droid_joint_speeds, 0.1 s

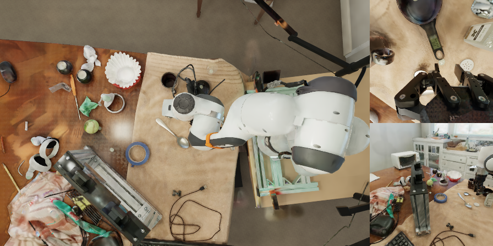R joints 3 3 -23 -153 0 154 -53, 389 -143 66, -2 0 -100, -54 84 1, 40. Camera 401 -13 1252, 0 -8 -100, -100 9 -1

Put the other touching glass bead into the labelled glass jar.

[-0.01, 0.09, 0.03, 0.01, 0.08, 0.09, -0.07, 0.55]
